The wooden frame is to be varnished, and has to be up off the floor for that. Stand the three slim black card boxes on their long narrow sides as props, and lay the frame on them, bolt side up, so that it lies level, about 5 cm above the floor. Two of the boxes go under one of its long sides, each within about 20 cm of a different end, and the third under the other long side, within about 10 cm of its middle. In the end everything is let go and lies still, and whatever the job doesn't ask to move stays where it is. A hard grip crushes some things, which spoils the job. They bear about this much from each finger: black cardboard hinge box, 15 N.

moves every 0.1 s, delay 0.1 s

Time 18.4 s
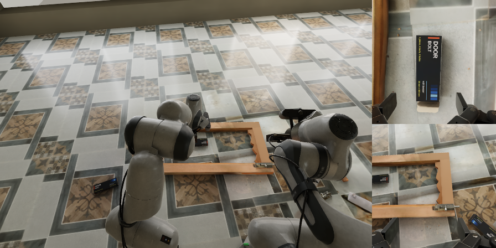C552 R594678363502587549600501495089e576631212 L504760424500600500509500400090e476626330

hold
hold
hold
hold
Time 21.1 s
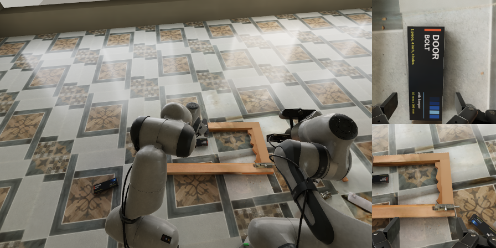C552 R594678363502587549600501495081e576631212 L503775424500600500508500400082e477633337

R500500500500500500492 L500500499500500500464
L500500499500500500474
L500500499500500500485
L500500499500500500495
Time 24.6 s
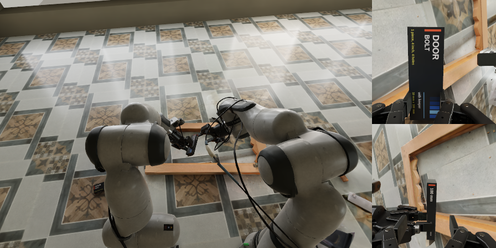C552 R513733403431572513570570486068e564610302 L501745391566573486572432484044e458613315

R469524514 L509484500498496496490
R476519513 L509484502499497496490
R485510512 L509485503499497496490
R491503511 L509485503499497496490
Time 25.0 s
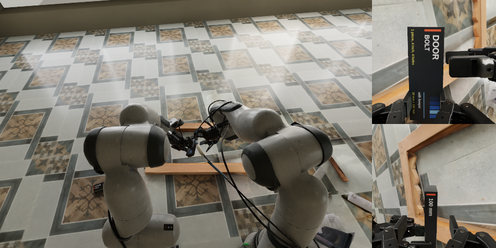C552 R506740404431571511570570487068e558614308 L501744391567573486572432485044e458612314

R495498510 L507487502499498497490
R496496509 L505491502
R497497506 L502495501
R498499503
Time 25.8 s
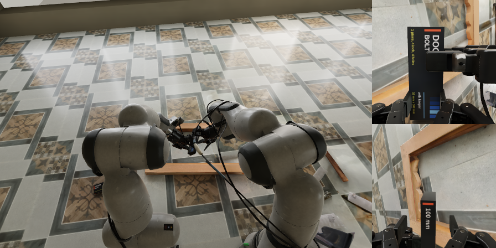C552 R504740406430571513570571488068e557615309 L503740391569571487570429488044e458611312

L500502500
L500502500
L500502500
L500502501
L500502501
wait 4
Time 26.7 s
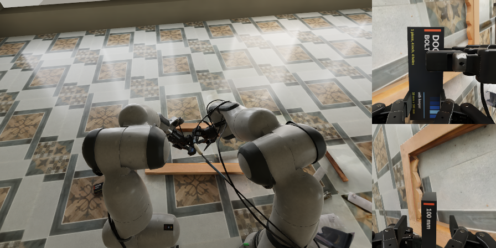C552 R504740406430571513570571488068e557615310 L503741391569571487570429488044e458611312

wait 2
R500499500500500500460
R500499500500500500460
R500499500500500500460
R500499500500500500460
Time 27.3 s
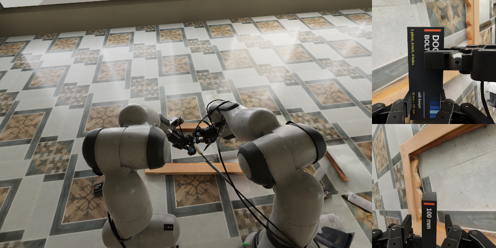C552 R504740406430571513570571488050e557615310 L503741391569571487570429488044e458611312

R500500500499500500464
R501500499499500500474
R500500499499500500483
R498498499500500500492
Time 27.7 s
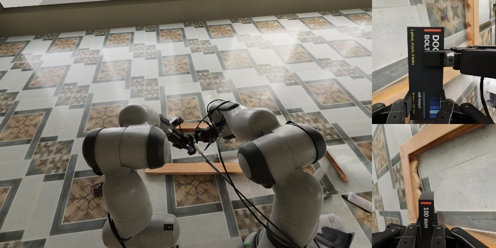C552 R505740407430571513570571487019e557615310 L503740392569571487570429488044e458611312

R498498499500500500492
R498498499500500500492
R498498499
R498498499
R498498499
R498498499
R498498499
R498498499
R498498499
R498498499
R498498499
R498498499
R499498499
R499498498
R499498498
R499498498
R499498498 L501501498500500500540
R499499498 L501501498500500500540
R500499498 L501501498500500500540
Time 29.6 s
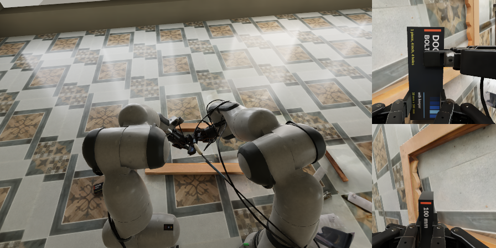C552 R504740407431571513570571488019e557615309 L503740392569571487570429488049e458611312

R504501500 L501500499500500500535
R510506501 L500499500501500500525
R512509501 L500498500501500500516
R511509501 L500497500501500500506
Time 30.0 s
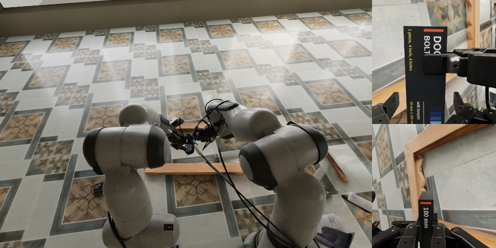C552 R502738406430570513569572488019e557614308 L503741391569571487570429488087e458612313

R508508502 L500497500
R504506502 L500497500
R501504502 L500497500
R500504501 L500498500
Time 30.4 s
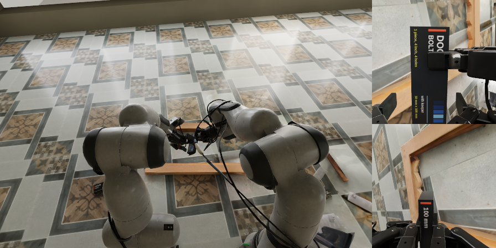C552 R504739406430570513569571486019e557614309 L503741391570571487570429488089e458611313

R499503501 L500498500
R499502502
R499501502
R499499502
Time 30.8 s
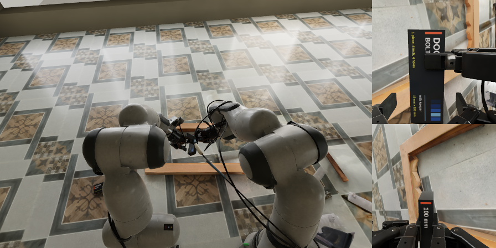C552 R505740406431571513570571487019e557615309 L503740392570571487570429487089e458611313

R498499503
R498499503
R499499502
hold
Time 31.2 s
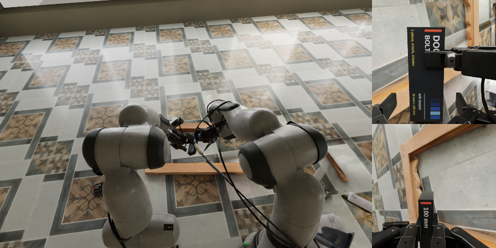C552 R505740406431571513570571488019e557615309 L503741391570571487570429488089e458611312

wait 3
L491492502
L482484502
R504502489499499496490 L457480496502504503500
R509504478499498493490 L435478488503508505500
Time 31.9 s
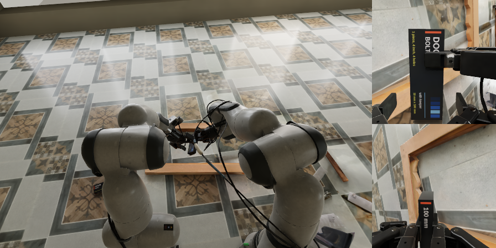C552 R505740406431571513570570488019e557615309 L501739392569571489570430487089e457611311

R519507455498497485490 L416487475505513508500
R528509433498497479490 L406496465506517510500
R534506413498497475490 L404505457507519511500
R537503400499496473490 L406510454507520512500
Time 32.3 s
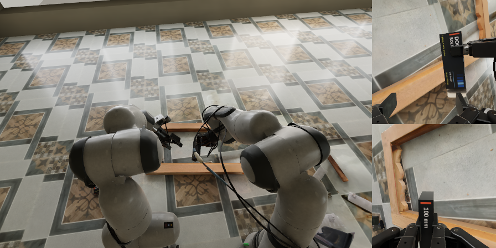C552 R510746397443582507582557491018e558613305 L478736388561578487574438474089e454608305

R539501394499496473490 L407511454507521512500
R540501392500495473490 L407511455507521513500
R535510404501495475490 L406512457508520513500
R532519417501496476490 L405512458508520514500
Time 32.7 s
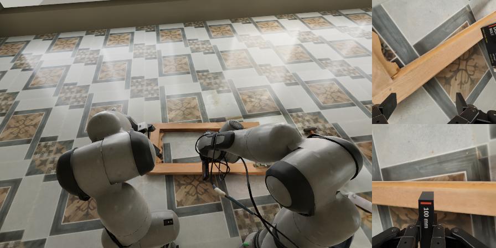C552 R521750370473596500596527496018e567606292 L449740377548586484574451454089e450607300

R523530442502497479490 L404513457508520514500
R516537465502498482490 L404513457508520514500
R509534484501499489490 L404513457508520513500
R505532495501500493490 L405513457508521513500
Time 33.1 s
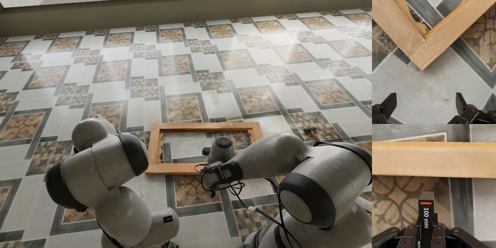C552 R527758352496600499600504502018e570605287 L420744366532594486569467435089e447606295

R503528500501501497490 L404513457508521514500
R501525502 L405513458508521514500
R499521503 L409515459508521514500
R498519502 L412519461507521514500
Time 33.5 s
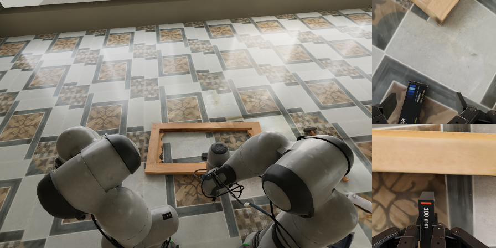C552 R529767351500600500600500503018e563607293 L392748356517598493558484420089e444606293

R497513502 L429529467505518512500
R496507501 L445538474503516511500
R496503502 L467539483501512507500
R497500501 L482537491500509505500
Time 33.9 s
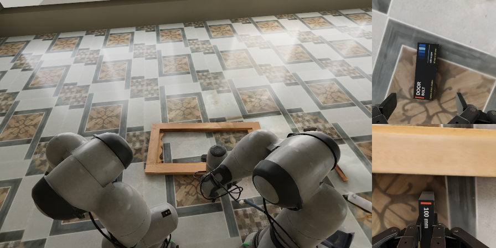C552 R529771351501600500600499503018e560609297 L372753347503600501544499410089e439607294

R497499501 L490526496499506502500
R498499500 L494516498498504501500
L494509498
L494505498
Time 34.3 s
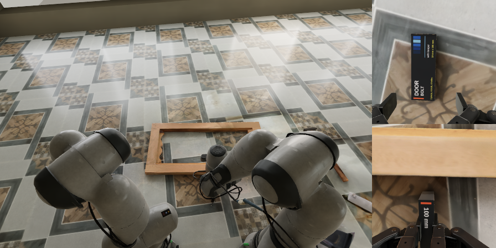C552 R528771352500600500600500501018e560609297 L370760346500600501539501408089e436609300

L493504498
L494505497
L494504498
L495504499
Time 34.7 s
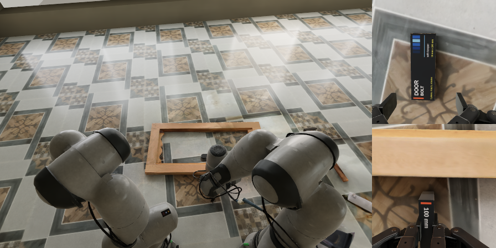C552 R528771352500600500600500501018e560609297 L370761346500600501538501408089e436610300

L496503500
L498502500
hold
hold
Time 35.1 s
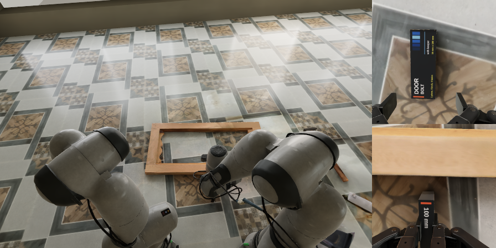C552 R528771351500600500600500501018e560609298 L368762346500600500538500408089e435610302

L501498499
L501498499
L501498499
L501498499
L501498499
L501498499
L501498499
L501498500
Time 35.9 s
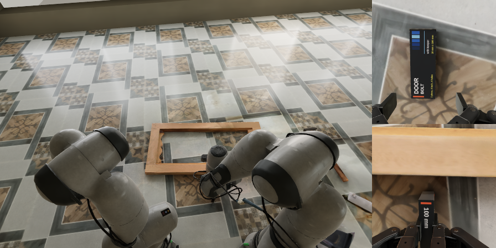C552 R528771351500600500600500501018e560609298 L368762346500600500538500407089e435610302

L501498500
L501498500
hold
hold
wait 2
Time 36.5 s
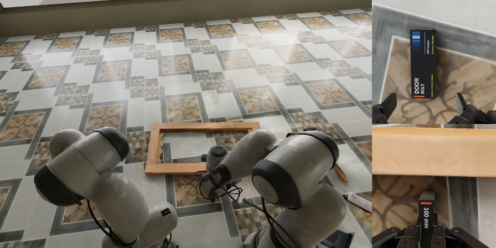C552 R528771351500600500600500501018e560609297 L368761346500600500538500407089e435610302

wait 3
R500500500499500499540 L501509503
R500500500499500499540 L501517507
R500488500499500499540 L501524509
R500476500499500499539 L500530510
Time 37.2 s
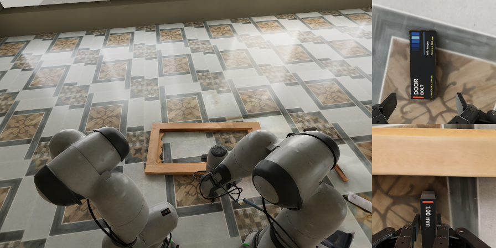C552 R528770351500600500600500501033e560609297 L369762346500600499538499407089e435611302

R500460500499500499530 L496532510
R500448500500501500521 L494533508
R501451500500501500513 L492531507
R503459499 L491529506
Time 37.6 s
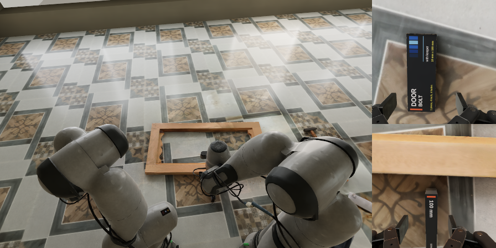C552 R527759352499600500600501503068e567606289 L371770347501600499539498408089e432614308

R505475498 L492522506
R507488497 L492515506
R507497498500502497500 L493510507
R507501499500502497500 L493508507
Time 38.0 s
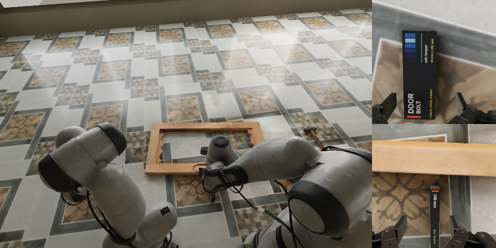C552 R526753351498600500600502503068e573604282 L370773347501600498539498408089e430616311

R506502500499502497500 L494507507
R505501501499502498500 L494507506
R505501502 L495507504
R503500503 L496506503
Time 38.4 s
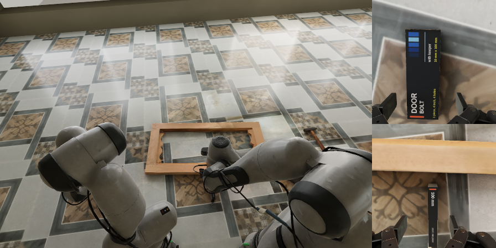C552 R527753351499600500600501502068e574604282 L369774348500600499538499408089e429616311

R501500503 L498504501
R500500502
R499500502
R499500502 L500498500
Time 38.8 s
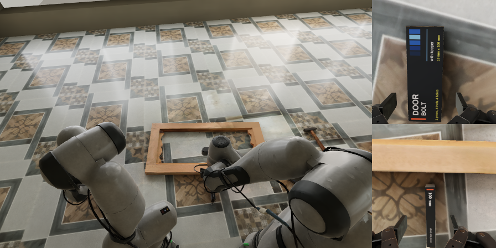C552 R528753351500600500600500501068e574604282 L368776349500600500538500408089e428618313

R499500502 L500498500
R499500502 L501498500
L501498500
L501498500
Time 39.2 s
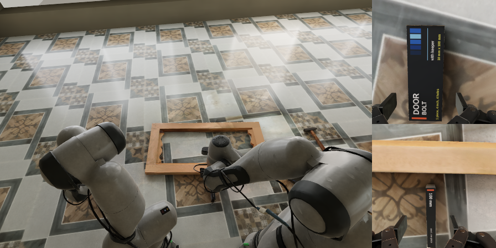C552 R528753351500600500600500501068e574604282 L368776349500600500538500408089e428618313

L501498500
L501498500
L501498500
L501498500
L501498500
L502498500
L502499499
L502499499
L502500498
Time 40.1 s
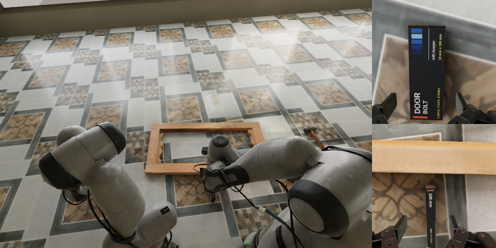C552 R528753351500600499600500501068e574604282 L368775349499600500538500408089e428617313

L502500498
L502500498500500499460
L502500498500500499460
L502500499500500500463
L501500499500501500473
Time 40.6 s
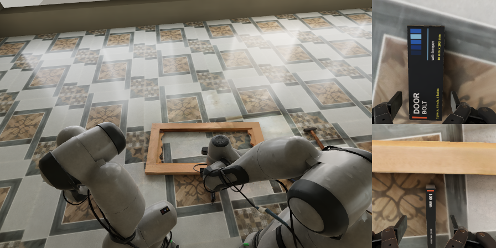C552 R528753352500600499600500501068e573604282 L368775349500600500538500408071e428617313

L501500500500501500484
L500500500500500500494
hold
hold
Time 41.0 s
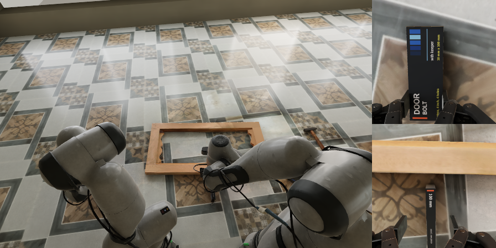C552 R528753352500600499600500501068e573604282 L368775348500600500538500407050e429617312

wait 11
L500489501
L500477501
L502452501497494496500
L504431500494487492500
L526425507491479487500
L547428515489473484500
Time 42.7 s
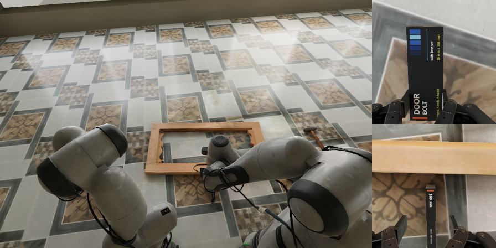C552 R528753352500600499600500501068e573604282 L370764348506600497545494411050e433613306

R491495506501500504500 L570449521487471483500
R482491512501501507500 L583470524486472484500
R463481524500501515500 L590485526486472485500
R448473534500501521500 L593493529486472484500
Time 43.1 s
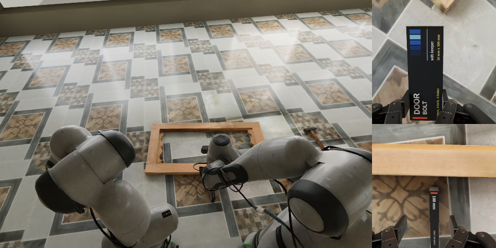C552 R524751354493600500600507501068e573604283 L394747355529595489567472431050e441607297

R434466544500501527500 L594494529486472484500
R428464550500501529500 L593493528487472484500
R425464554500501530500 L592492527487472484500
R423466554499501530500 L592491526487472484500
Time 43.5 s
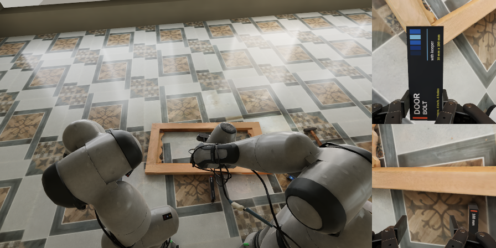C552 R507740366467594502594533499068e572605285 L419745362546588487575454453050e444607298

R424468552498500529500 L589491525487473485500
R426470551498500528500 L585491524488474485500
R433483544499500523500 L572492520490477488500
R439495537499500519500 L561493517491480490500
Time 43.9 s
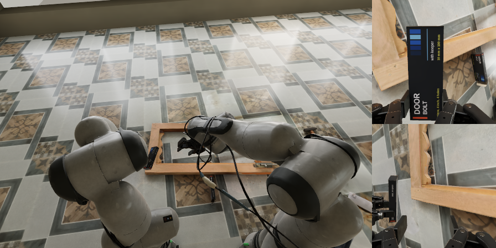C552 R486728380439579504579561497068e565607292 L447742370563577492575437479050e447607300

R448514525499500511500 L543495512493485493500
R453528515498499505500 L531496509495488495500
R456536508 L517498506496492497500
R457539505 L509499503498495499500
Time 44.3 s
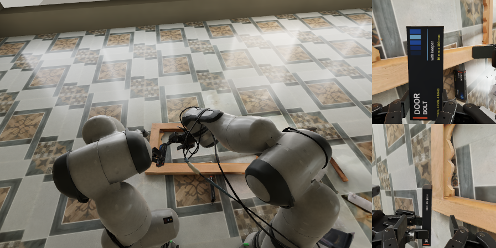C552 R471731388430571504571570498068e554612300 L461741373570571496571429494050e449607300

R465533504 L504499502499497500500
R472527505 L503499502
R482517505 L503500502
R489510505 L503500502
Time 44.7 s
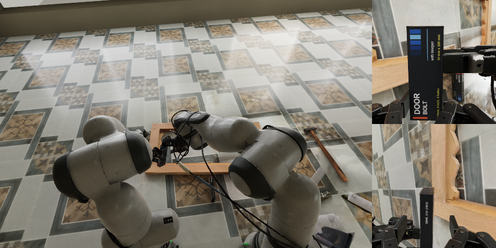C552 R463738388429571502571571498068e548616305 L461741373571571496570429495050e449607300

R493505503 L502500502
R495503502
R496503501 L499501501
R496503501 L498502501
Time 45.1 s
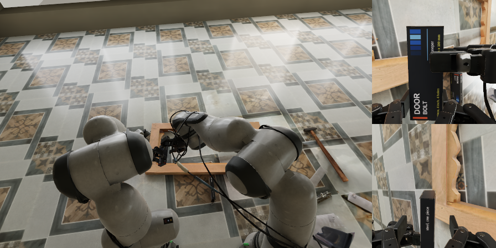C552 R462739389429571502571571498068e546617306 L462740374571570497570429497050e449607299

R497504500 L498502501
R497504500 L499502501
R498503500
hold
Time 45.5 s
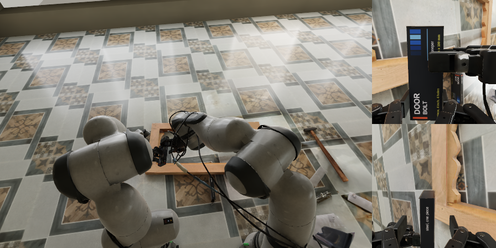C552 R461740389429571502571571497068e546618307 L462740374571571497571429497050e449607299

hold
hold
hold
hold
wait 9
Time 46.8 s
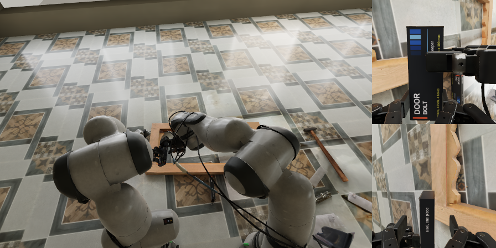C552 R461740389430571503571570497068e545618307 L462741374571571497571429497050e449607299

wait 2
R501499500500500500460
R501499500500500500460
R501499500500500500460
R501499499500500500466
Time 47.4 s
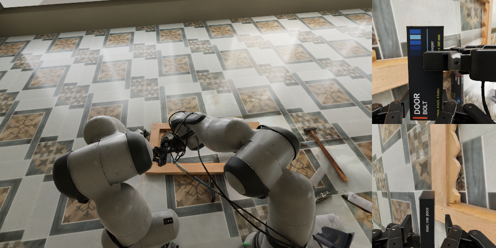C552 R461740389430571503571570497051e545618307 L462741374571571497571429497050e449607299

R501499499500500500476
R501499499500500500485
R501499499500500500495
hold
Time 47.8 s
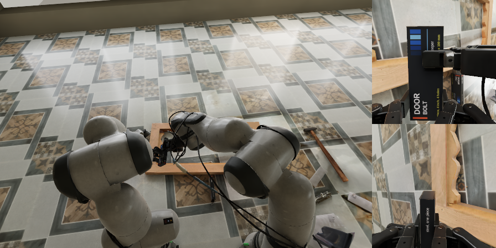C552 R461740389430571503571570497022e545618307 L462741374571571497571429497050e449607299

hold
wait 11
L499500500499500500540
L499500500499500500540
L499500500499500500537
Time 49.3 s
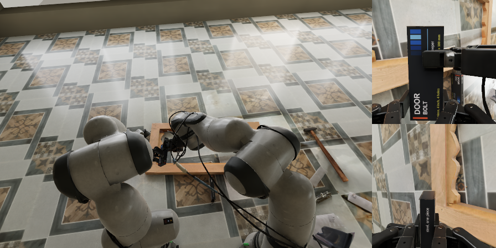C552 R461740389430571503571570497022e545618307 L462741374571571497571429497057e449607299

L499499500500500500527
R500503499 L498499501500500500518
R500503500 L498498501500500500508
R499503500 L498498501
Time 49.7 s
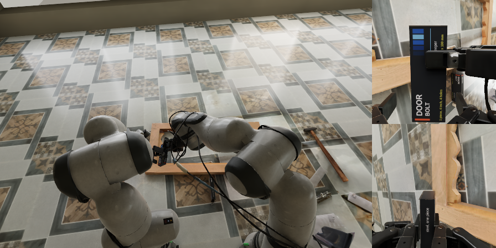C552 R461739389430571503571571497022e546617306 L462741374571571497571429497090e449607300

R499502501
R499502501
R499502501
R499502501
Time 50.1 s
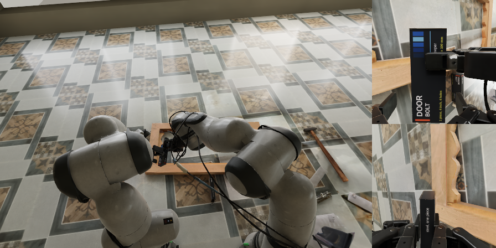C552 R461740389430571503571570497022e546618306 L462741374570571497571429497089e449607299

R499502501
R499502501
R499502501 L492491499
R499502501 L484483499
R509502505500500498500 L473471499
R520503509500499497500 L466463499
R543504517500499493500 L470464498
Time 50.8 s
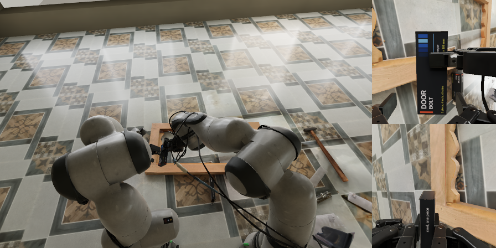C552 R463740389430572503572570497022e546618307 L455736375571571497571429497089e448607298

R562505523500499490500 L477469498
R579505527499499488500 L489480497
R587502527499499487500 L498489497
R591500525499499487500 L502495496
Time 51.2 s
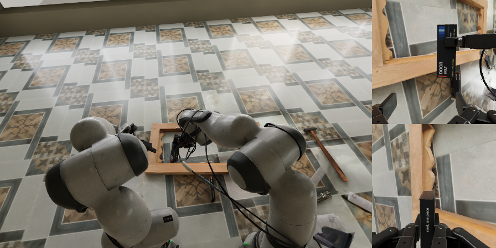C552 R484744399441580503580559498022e550617309 L449729375571571498571429497089e447606295

R590498524499499487500 L503497496
R589497522499499487500 L503497497
R587498522498499486500 L502497498
R586498524498499486500 L502498499
